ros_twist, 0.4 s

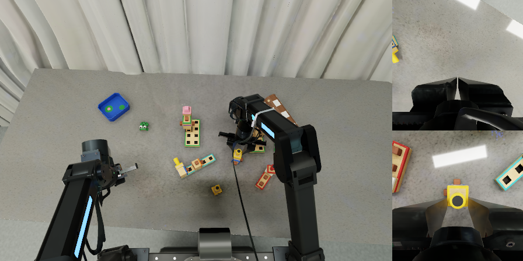R 373 -118 72, -27 8 -96, 27 96 0, 31. L 250 304 187, 22 10 -97, -34 94 2, 2. Camera 55 30 936, 43 1 -90, -1 -100 -2

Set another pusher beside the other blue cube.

right_twist: {linear: {x: 0.000, y: -0.001, z: -0.008}, angular: {x: 0.00, y: 0.00, z: 0.00}}
right_gripper: {position: 0.000}
left_twist: {linear: {x: -0.010, y: 0.041, z: 0.021}, angular: {x: 0.05, y: -0.08, z: -0.03}}
left_gripper: {position: 0.003}
